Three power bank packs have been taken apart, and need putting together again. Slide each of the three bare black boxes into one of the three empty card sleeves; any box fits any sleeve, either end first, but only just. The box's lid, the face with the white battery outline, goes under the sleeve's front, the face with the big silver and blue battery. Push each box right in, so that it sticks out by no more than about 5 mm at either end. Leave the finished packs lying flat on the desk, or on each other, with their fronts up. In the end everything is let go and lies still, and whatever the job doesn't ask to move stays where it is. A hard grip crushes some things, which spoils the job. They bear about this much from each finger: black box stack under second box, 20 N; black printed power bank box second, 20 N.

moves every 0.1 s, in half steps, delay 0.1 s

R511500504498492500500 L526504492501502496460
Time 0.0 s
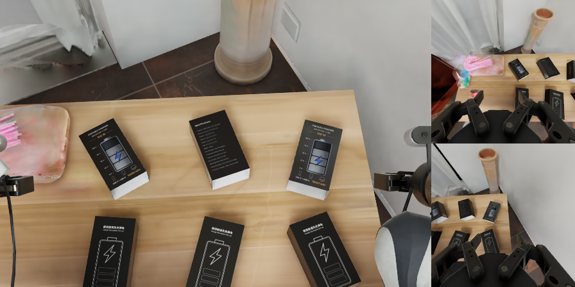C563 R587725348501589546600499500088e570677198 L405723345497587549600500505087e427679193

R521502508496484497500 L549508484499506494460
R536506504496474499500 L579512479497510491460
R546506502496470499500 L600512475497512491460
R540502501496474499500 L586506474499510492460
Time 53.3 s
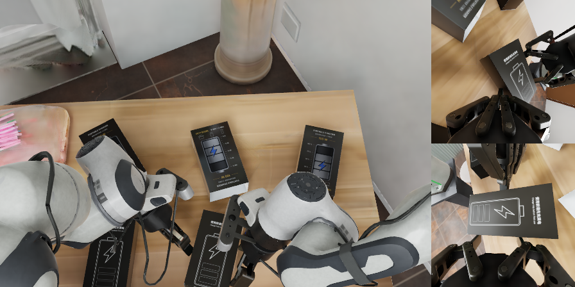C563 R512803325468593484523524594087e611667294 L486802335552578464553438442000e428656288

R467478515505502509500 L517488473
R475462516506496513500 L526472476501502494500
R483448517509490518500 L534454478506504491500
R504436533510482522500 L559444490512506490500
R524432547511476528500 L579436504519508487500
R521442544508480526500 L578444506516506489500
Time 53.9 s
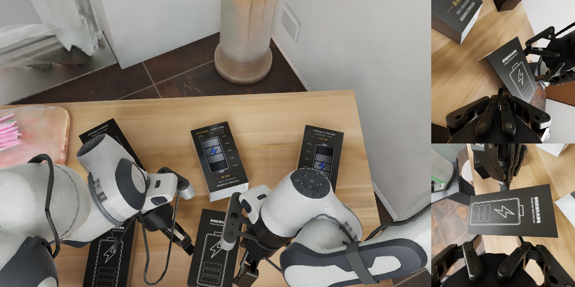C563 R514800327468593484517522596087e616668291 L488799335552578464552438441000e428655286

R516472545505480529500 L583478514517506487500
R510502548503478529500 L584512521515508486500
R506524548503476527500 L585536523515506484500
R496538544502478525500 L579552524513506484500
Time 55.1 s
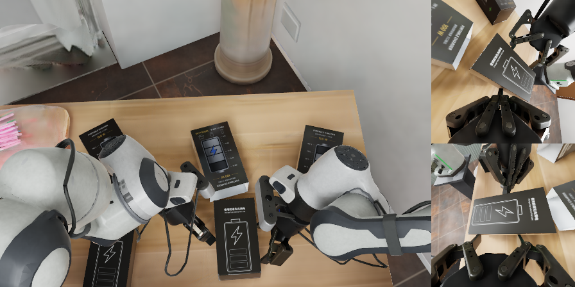C563 R525809340456587479495521598087e632685295 L499807343555578469542443430000e430661298

R449496526503502509500 L528506523503504492500
R449496526503502509500 L528506523503504494500
R451494522503502509500 L529502519503504494500
R452490518503502509500 L530500513503504494500
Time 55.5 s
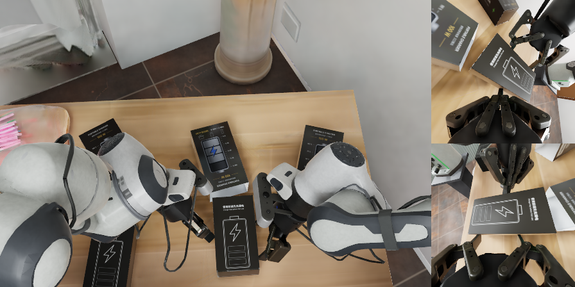C563 R524810342457588478495522597087e631686298 L498809345555578469542443430000e430662300

R453488514503502509500 L531496509503504494500
R454486510504502511500 L531494507503504494500
R454486510504500511500 L532494505503504494500
R454486510504500511500 L532494505503504494500
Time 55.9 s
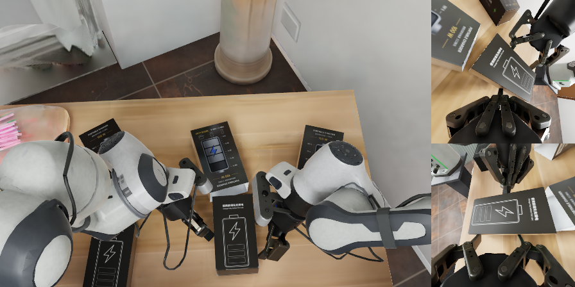C563 R524810343457588478496522597087e630686299 L498809346555578469542443429000e429663301

R454486510504500511500 L532494505503502494500
R454486510504500511500 L532494505503502494500
R454486510504500511500 L532494505503502494500
R459478515501498508500 L538488513502500490500
R462472518499496506500 L546482518500498486500
R457476525499496506500 L538486525500500488500
R452482530498496510500 L531492530499500492500
R446490531500498510500 L527500531501500492500
R444496531500498510500 L525506529501502494500
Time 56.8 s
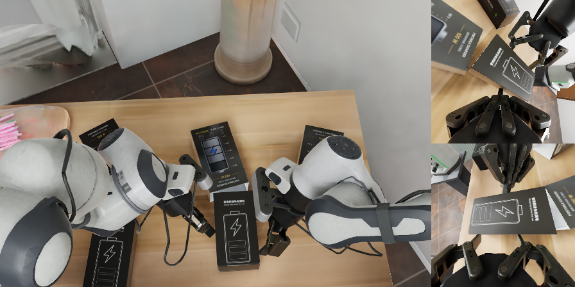C563 R525810345459588478495522597087e630687300 L498809348556577470541442430000e429664302

R444502531502498511500 L526510527501502494500
R446504531502498511500 L526510525501502494500
R445504533504498511500 L528510527501502494500
R445502533504498511500 L528510527501502494500
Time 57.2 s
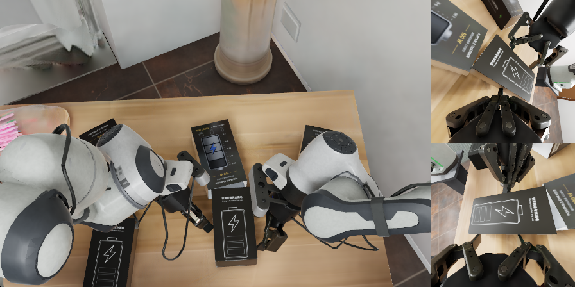C563 R524812348459588477495523597087e628689303 L497811351556577470541442430000e429665305

R446496529506498511500 L529506521501502494500
R445490527502498513500 L529506519501500496500
R443486525500498514500 L531504518498500498500
R442486528499498516500 L531504520498500500500
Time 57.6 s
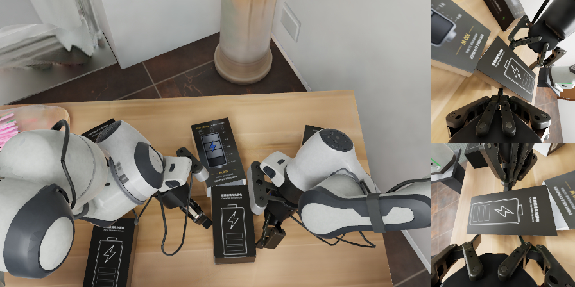C563 R523814350460589477495523597087e627690306 L497811354556577470541442430000e428667306

R442486530499496516500 L533504522
R442486532499496516500 L533504522498498502500
R442486532499496516500 L535504522
R445486527499496516500 L536502516
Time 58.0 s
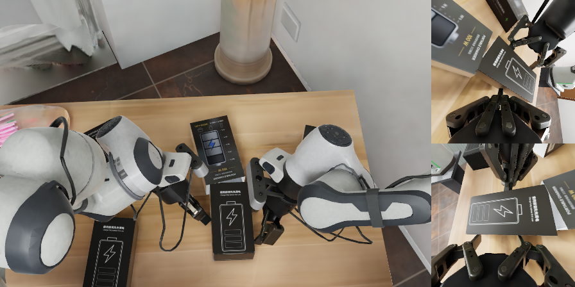C563 R522814353459588476495524597087e628692307 L496812357556577469542442430000e428668308

R446484521500496514500 L537502510
R447482515500496514500 L539502507
R447482513502496514500 L540502503
R447482513502496514500 L540502503
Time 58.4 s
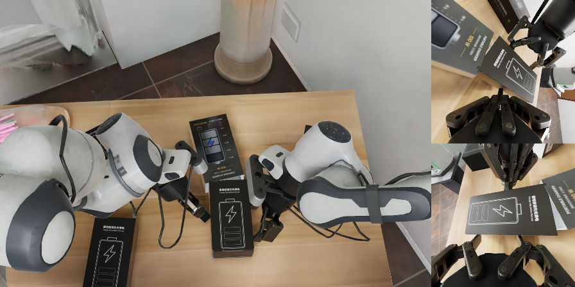C563 R522815354458587475494525597087e628694308 L496812358555577469542442430000e428668308

R449482513502498513500 L540502503
R449482513502498513500 L540502503
R449482513502498513500 L540502503
R460488519508490503500 L542504503503490492500
R473494526513482494500 L544506504507482485500
R463490526508476499500 L540500501509476485500
R449486524503474507500 L535492498510474490500
R444484521502478511500 L531490495507482493500
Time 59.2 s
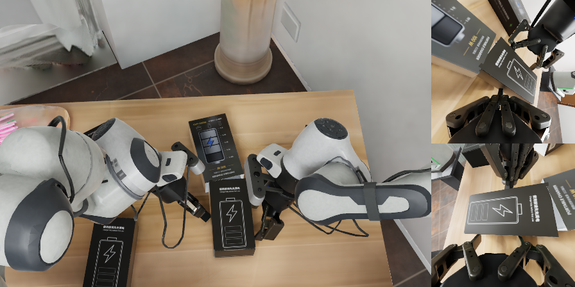C563 R523815355462589474490524597087e627694310 L496812359560576474545441433000e427668308

R436484519502486513500 L527488495507488495500
R432484515500492514500 L523486496505492495500
R431484510500494514500 L521486498507494495500
R432482515499492516500 L525492508505492495500
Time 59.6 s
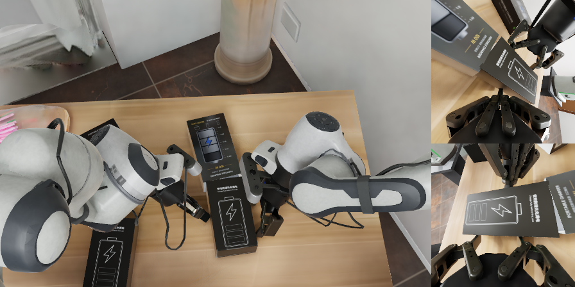C563 R522816357465589472485524596087e625695312 L496813359562575477548441435000e427668308

R434482517499492516500 L529494517503490496500
R436480519499492516500 L535498522503488496500
R435480523499492516500 L536498527501488496500
R437480525499492516500 L538498529501486494500
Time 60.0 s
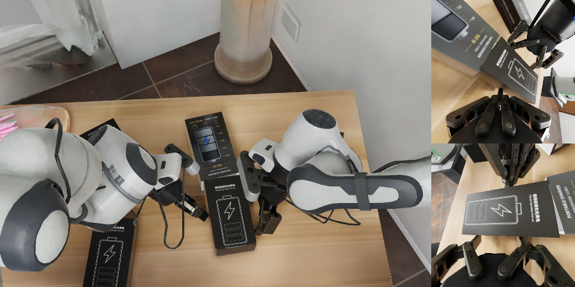C563 R522816358465589471483524596087e624696314 L495813360562576478549441436000e426668308

R437480525499492516500 L537498531501488494500
R437478525499492516500 L539498533501488494500
R437478525500492514500 L539498533501488494500
R437478525500492514500 L539498533501486494500
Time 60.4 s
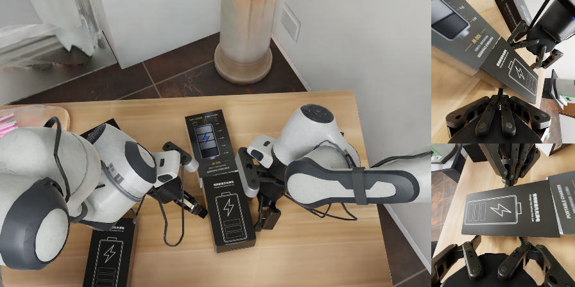C563 R521817361466589470481524595087e623698315 L494813362562576480551441437000e426668308

R438478520500492514500 L540498527501488494500
R439476514499494516500 L539498523501490494500
R439476510499496516500 L539498519501490494500
R440476508499496516500 L541496519501490494500
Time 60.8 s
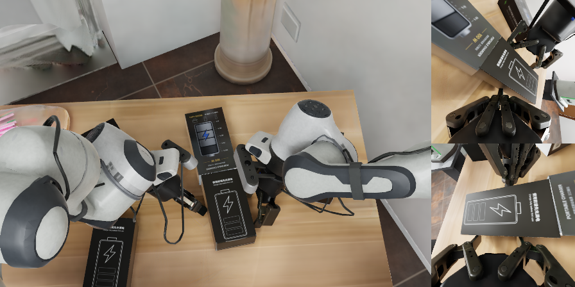C563 R521817363467589470479524595087e622699317 L494813363563575480551441438000e426669309

R440476506499496516500 L541496519503492494500
R440476506499496516500 L541496519503492494500
R440476506499496516500 L541496519503492494500
R440476506499496516500 L541496519503492494500
R467484502500496510500 L520500514502492498500
R490492500499498506500 L505504509504494501500
R500496500 L495506507504494501500
R513488498500498502500 L482500499504498503500
R520478503502498500500 L473494493505500505500
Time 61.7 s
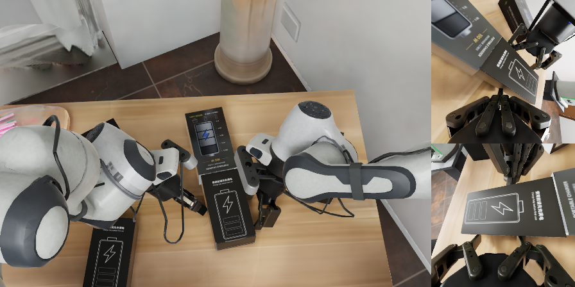C563 R521818362467589468479526594087e623699317 L494813363563575481552441438000e425669309

R500500500500500500500 L500500500500500500500
R500500500 L500500500
R495500503
R495500503
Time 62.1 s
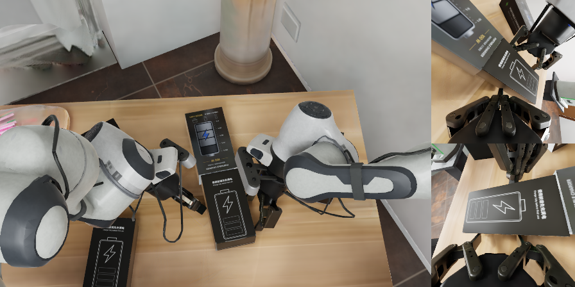C563 R522818361467589467479527594087e623699317 L493813364563575481552441438000e425669309

R495500503 L499504496
R495500503 L497504493
R495500503 L497504495
R507482497500500500500 L487498492
R513468494 L480490488499502504500
R520456491 L474486485
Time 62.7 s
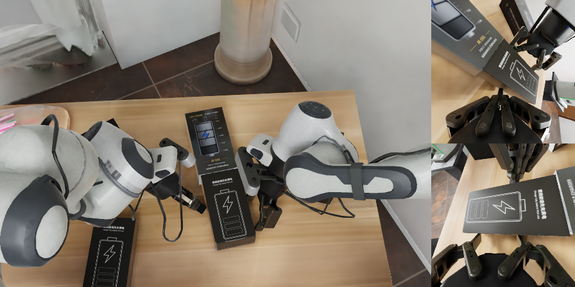C563 R522818360468589467478527594087e623699316 L493813364563575481552441438000e425669309

R517456497 L478484486
R511462516515502507500 L482482485507504509500
R505470529523504508500 L487482481512506514500
R501476539529502509500 L487484480515506519500
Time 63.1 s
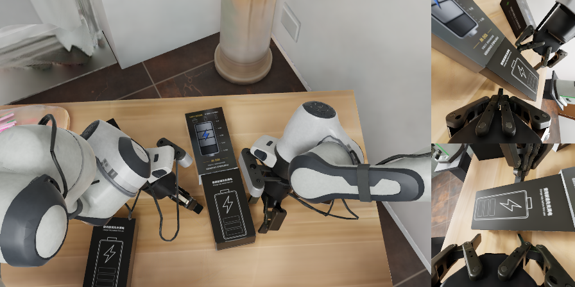C563 R524815359467588467478527594087e626699314 L491813364562576480551441438000e425668309

R501480539531502509500 L489486480517504519500
R504478537531502509500 L488484478519504520500
R504476537531502509500 L486484477519504520500
R508476538530504511500 L484482477519506520500
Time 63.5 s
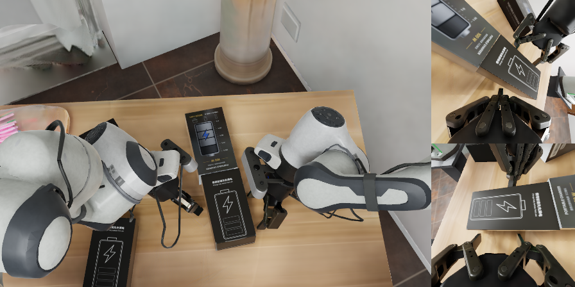C563 R523815362462589476479516596087e628699311 L491813363557581483553449432000e428666305

R508478536529502509500 L483482479517506517500
R511480528523502506500 L485484483514504515500
R510484522518500503500 L486486487510502510500
R511484518514500500500 L488488490507500507500
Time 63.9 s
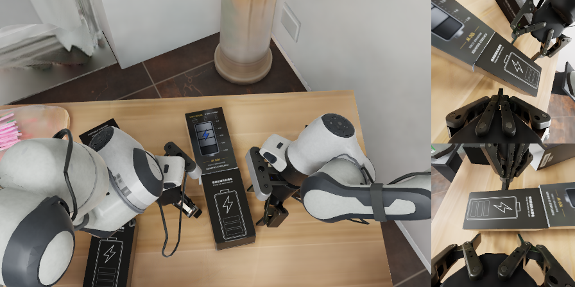C563 R523814365457589485480507598087e631699309 L490812361551585487553456428000e430664302

R511486518513500498500 L489488492505500507500
R511486518511500498500 L491490492505500505500
R511486518511500498500 L493490493503498505500
R514488515509498495500 L495490493
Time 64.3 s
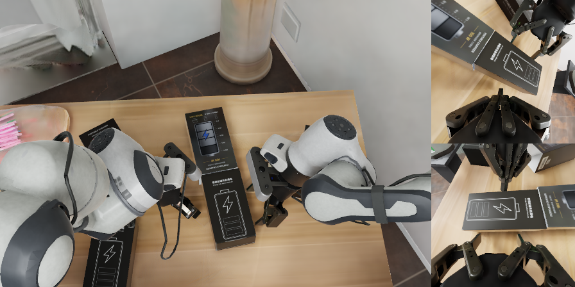C563 R522813365456589487480505598087e631698308 L489811360550586488554459426000e430663300

R517492509507498495500 L497492495
R513494504505498495500 L498496500
R508496501
R502496500 L502502502
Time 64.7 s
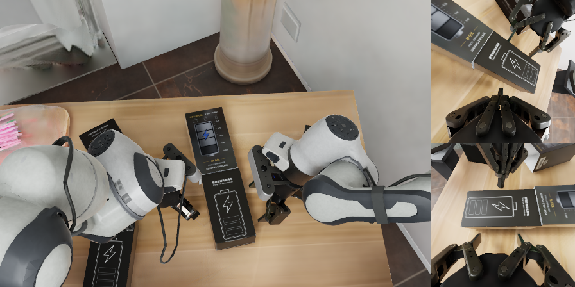C563 R524812367457590490480501598087e630695307 L489810359549587489555460427000e430661298

L502504502
R494498501 L502504502
R492498501 L502504502
R494498499 L502504502
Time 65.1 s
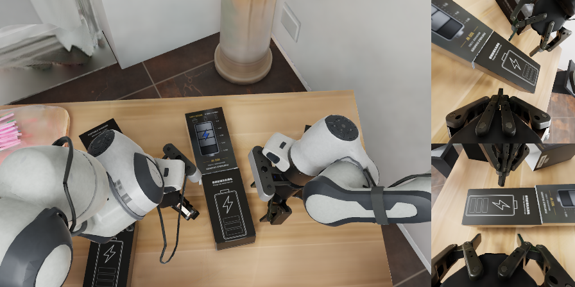C563 R525812367459591490479501598087e629694307 L489810359549587489555460427000e430661298

R494498499 L502504502
R494498501 L502504502
R494500501 L502504502
R496500501 L502504502
R496500501 L504504503
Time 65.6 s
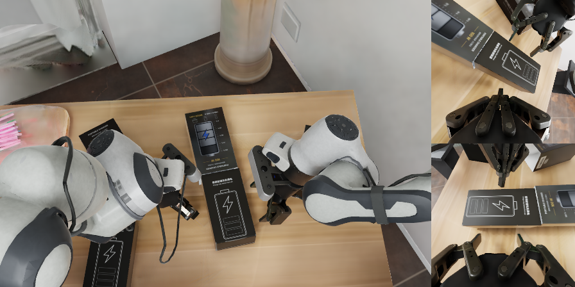C563 R525812367458590490480501598087e629694307 L489810360549587489555460427000e430661298

R496500501 L504504503
R496500501 L504502503
L503500505
L503498505
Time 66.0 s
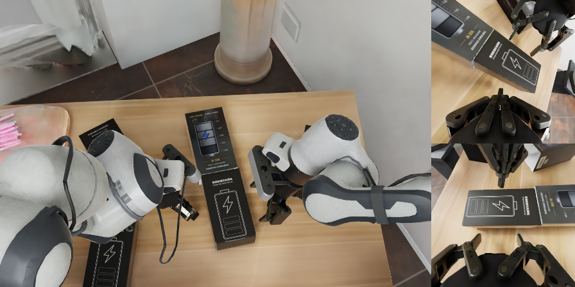C563 R525812367458590490480501598087e629694307 L489810359549587489555460427000e430661298

L501498504
hold
hold
hold
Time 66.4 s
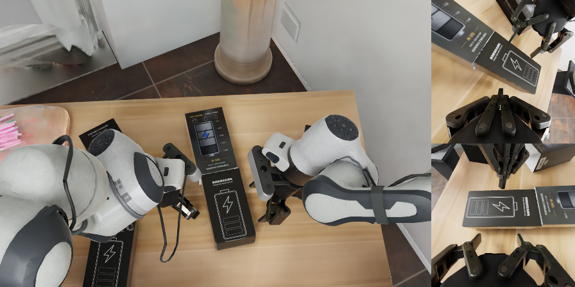C563 R524812367457590490480502598087e629694307 L489810360549587489555460427000e430662298

hold
hold
hold
hold
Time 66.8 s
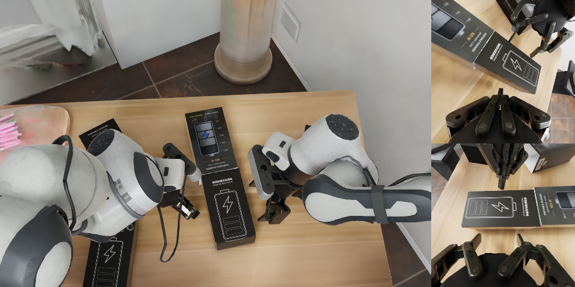C563 R524812367457590490480501598087e629695307 L489810360549587489555460427000e430662299

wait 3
R487508504500502502500 L513506508
R474514508497502506500 L524512516500500498500
R468516507 L529514517
R467518504 L530516515
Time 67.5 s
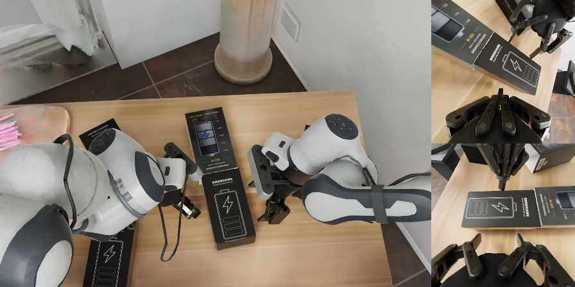C563 R523812367457589489479502598087e629695308 L490810361549586489555459427000e430662299

R465516502 L529514511
R465510500 L527508511
R464504498499504504500 L527500509502500500500
R462498495501504508500 L529494507
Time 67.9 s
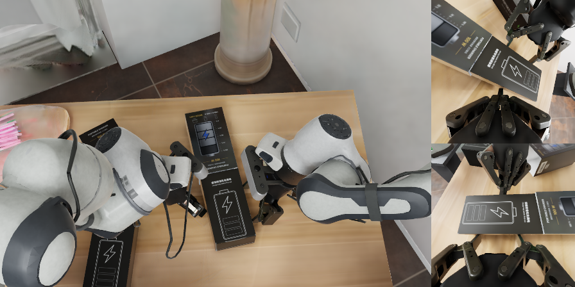C563 R519813367455588487478503598087e629698310 L493812362551585488553458427000e430664302

R460490485498504510500 L532482502502498498500
R456482474498504512500 L537472496
R461476465499504508500 L541468489
R469472454501506506500 L544462479503496494500
R472460442497504506500 L546450469501496494500
R473452432495504503500 L548436460501494494500
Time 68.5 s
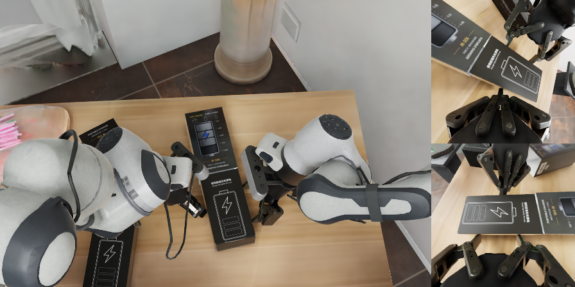C563 R519812366455588487478503598087e629698309 L494812361550585488553458426000e430664302

R476442431 L548422460501494494500
R475440433 L546412459501494494500
R474454441 L544422469501494494500
R474474451 L542434479501494494500
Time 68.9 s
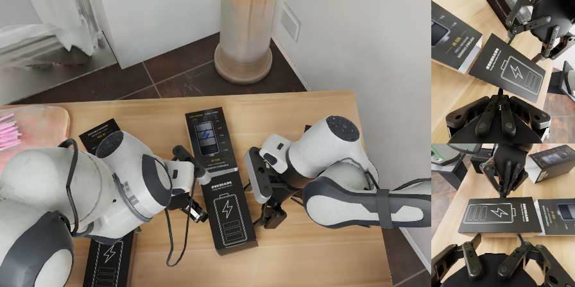C563 R520805361453587487479503598087e633696304 L495807357550586488553459426000e431661297

R473490457 L541450485499494494500
R472498461 L542460489499494492500
R474500463 L542464491499494492500
R474500465 L544464493499494492500
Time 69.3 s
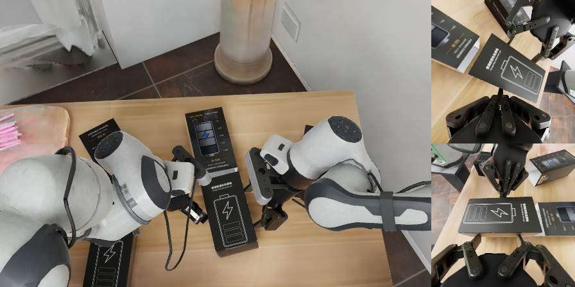C563 R520803360453587488479502598087e633694302 L494805355550586488553459426000e431658293

R474500465 L544464493499494492500
R474500465 L544464493499494492500
R471494467493498505500 L543458487499494496500
R467488466492492513500 L542454483500494502500
R474488461491484515500 L549452476501494506500
R479488458491478519500 L553450475503494509500
R483500458490474521500 L559458476504494511500
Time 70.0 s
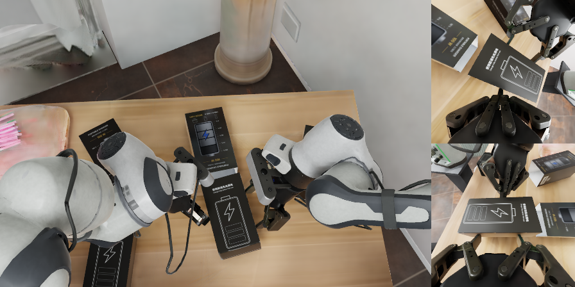C563 R521803359453587484475503597087e634695301 L496804353548587487555459427000e432658291

R481510458490472525500 L560468480506492511500
R469518468490474523500 L557482498505492509500
R457526476490478521500 L553494513505492507500
R448526485491484519500 L542498530505492505500
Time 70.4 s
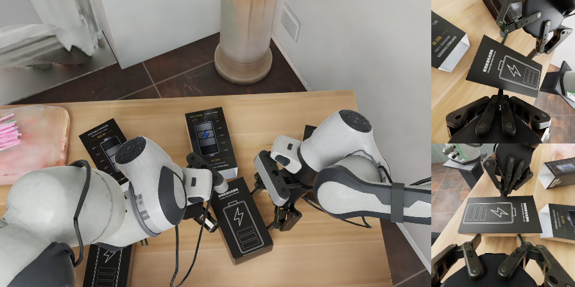C563 R525805358451584477462503592087e637700301 L501803349543589487558461428000e434657289

R441524492491490515500 L534502540504494501500
R440520494492494511500 L533502546504494499500
R442516494492498509500 L532500548504494499500
R444512492493498507500 L535498547504494499500
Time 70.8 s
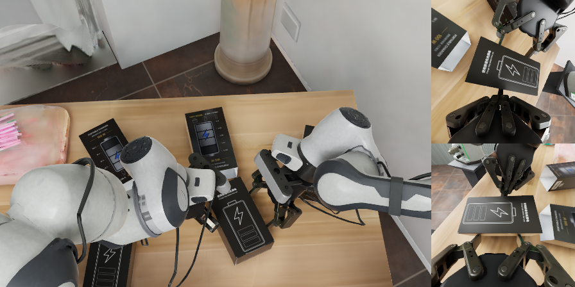C563 R524808360448582474458502590087e638706304 L500805350541590487559463429000e434658291

R447510489493498507500 L537496545504494499500
R447510489493498507500 L537496543504494499500
R447510487492498509500 L538494541504494499500
R449508481492498509500 L538492537505494497500
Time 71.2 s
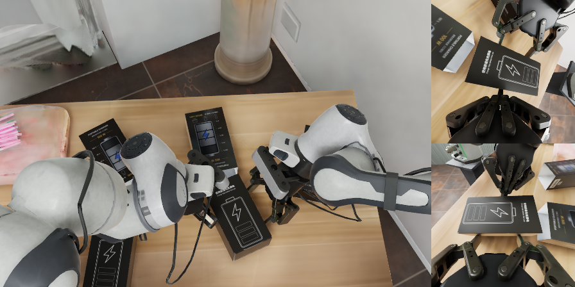C563 R523810363448582474457502590087e637708306 L499807353540591487560463429000e434659293

R449504477492498509500 L541488534505494497500
R452502473493500507500 L542486530505496497500
R452498473493500507500 L542484528507496497500
R452498471495498507500 L542484528507496497500
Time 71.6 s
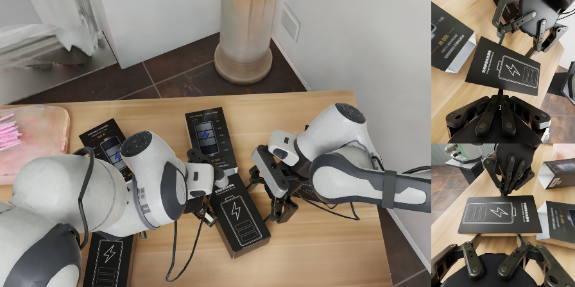C563 R523811364448581473457503590087e636709307 L499807354540591487560463429000e434660295

R452498471495498507500 L542484528507496497500
R452498471495498507500 L542484528507496497500
R452498471495498507500 L542484528507496497500
R450500483495498507500 L540486539508494499500
R448502495496498510500 L538486549508494499500
R447504503496498510500 L537488557508494499500
R444508505496498510500 L535492557507494497500
R445512503495498507500 L535498555507494497500
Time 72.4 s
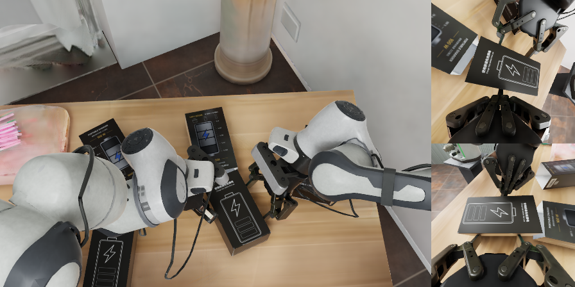C563 R522811366447581474457501590087e636710308 L498807356539591488561464429000e434660296

R445516499495498507500 L535502553507496497500
R446518497495498505500 L536502551507498497500
R448518497495498505500 L538502551507498497500
R448518497495498505500 L538502551507498497500
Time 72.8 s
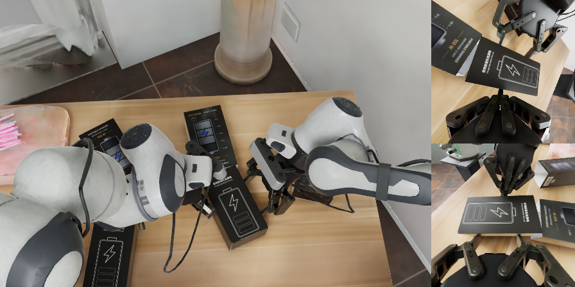C563 R521813370447581474457501590087e634712311 L497809360539591488561465429000e434662299

R448516497495498505500 L537502553509498495500
R446514497493500505500 L536498549507500493500
R444510494491502505500 L534492549505502493500
R444508494491502503500 L532490548506502491500
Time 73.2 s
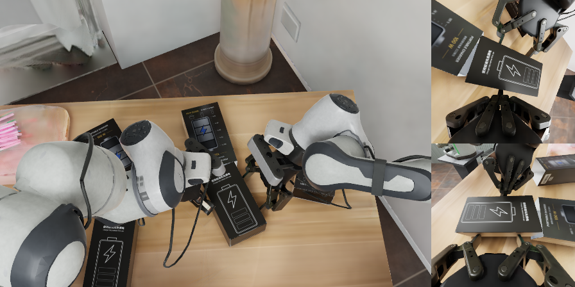C563 R521814373448581474457501590087e633713313 L497811363539591488561465429000e434664301

R442506494491502503500 L532490548504502490500
R443506488491502503500 L533490542503502492500
R443504488491502503500 L533490542505500493500
R445504488491502503500 L533492544505500493500
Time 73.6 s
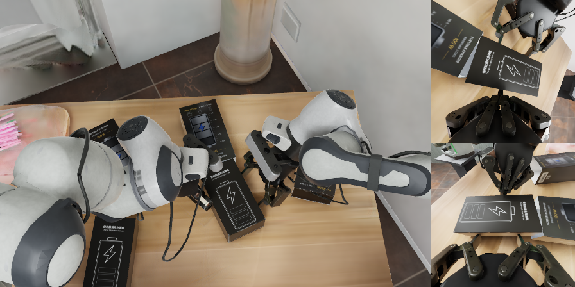C563 R520815376448582474458502591087e631714315 L496811366540591487560463429000e433665303

R446504486491502503500 L536490541505502493500
R446504482493502503500 L536490537505502493500
R447502479493502503500 L537490533505500495500
R448502475493502505500 L537490531505500495500
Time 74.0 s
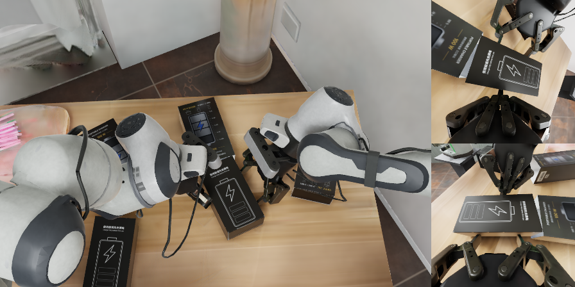C563 R519815377449582474458502591087e630714317 L496811367541590487559463428000e433665304

R448502475493502505500 L538490529505500495500
R448502475493502505500 L538490529505500495500
R448502475493502505500 L538490529505500495500
R448502475493502505500 L538490529505500495500
R448502475493502505500 L538490529505500495500
R447504481493500507500 L537492535504498499500
R446506486492498511500 L538492541502496502500
R444506492492498511500 L536492547501494504500
R444506494492498513500 L536492549501494504500
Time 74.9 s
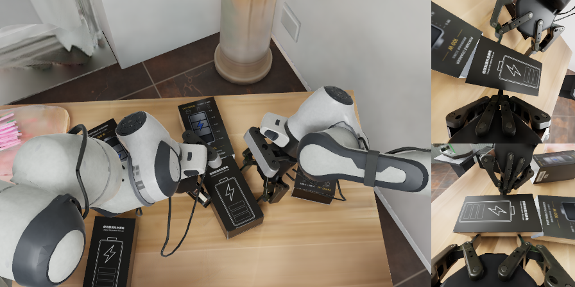C563 R519815378448581474458502591087e630714317 L496811368540591487559463428000e433666304

R455508490497504504500 L536492547504500499500
R464510486503508494500 L537494545505506493500
R467508482506510491500 L539494543506508491500
R466508484506512491500 L539496543508510489500
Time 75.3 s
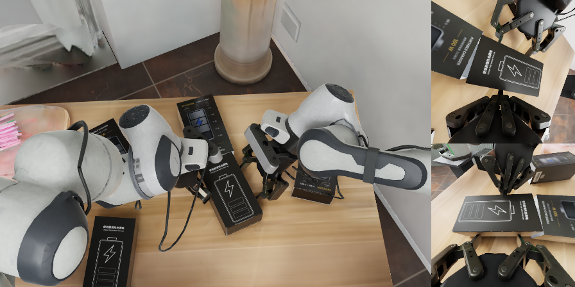C563 R519816380447581474459502591087e629716318 L495812370539591486559464428000e433667305

R468506484503510492500 L544496540506506491500
R470504487503506496500 L546496538505502493500
R471504489 L551496535505500497500
R471504491500504498500 L553496536
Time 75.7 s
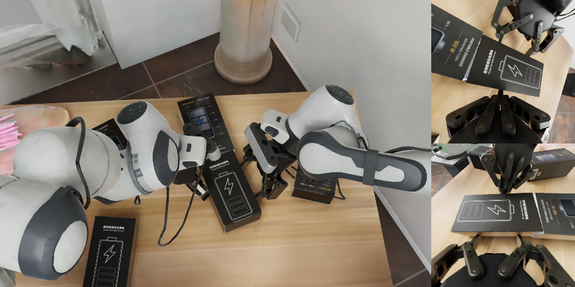C563 R519816381447581477463502593087e629716318 L495812372540591485556463426000e433668307

R462504497500506500500 L548494541505502497500
R453504502498508502500 L545494544505502495500
R447504501498508502500 L541494542505502495500
R441502502497508504500 L537494543505504495500
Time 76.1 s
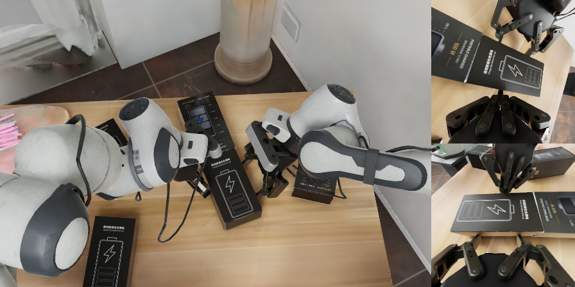C563 R520817383447582478464502593087e629716318 L495812375539591485555463425000e433669308

R437500503497508506500 L536494541505504495500
R435500503497508508500 L534492540505506495500
R433498502497508508500 L534492540505506495500
R433498502497508508500 L534492540505506495500
